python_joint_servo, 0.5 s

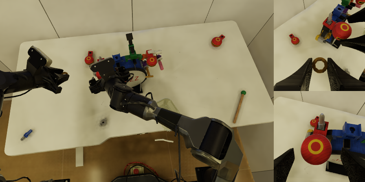R joints 55 112 -94 -41 40 53, 375 77 216, 71 29 -64, 39 -92 1, 85. L joints 5 80 -70 -43 59 65, 359 219 265, 49 -52 -69, -71 -70 2, 26. Camera -7 -15 868, 43 -3 -90, -7 -100 -1
right.servo_j([0.968, 1.947, -1.645, -0.710, 0.703, 0.925])
right.gripper.move(0.085)
left.servo_j([0.092, 1.397, -1.224, -0.747, 1.026, 1.129])
left.gripper.move(0.026)

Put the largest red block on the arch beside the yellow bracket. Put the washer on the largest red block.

right.servo_j([0.961, 1.727, -1.517, -0.601, 0.798, 0.794])
right.gripper.move(0.086)
left.servo_j([-0.125, 1.302, -1.344, -0.380, 1.069, 0.541])
left.gripper.move(0.000)
